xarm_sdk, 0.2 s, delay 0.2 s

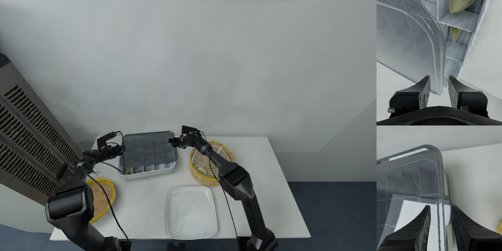R 492 45 123, 44 40 -81, 10 -91 -40, 28. L 440 346 139, 67 -22 -71, -16 89 -43, 28. Camera -82 17 897, 68 -4 -73, -3 -100 3
right.set_servo_cartesian([492.0, 45.0, 122.8, -153.9, -26.0, -6.1])
right.set_gripper_position(237)
left.set_servo_cartesian([440.4, 345.8, 138.8, -148.9, 33.9, -151.2])
left.set_gripper_position(236)

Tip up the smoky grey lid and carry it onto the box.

right.set_servo_cartesian([483.3, 68.5, 130.0, -152.7, -25.4, -3.8])
right.set_gripper_position(231)
left.set_servo_cartesian([432.8, 356.0, 125.4, -149.8, 33.0, -151.6])
left.set_gripper_position(235)
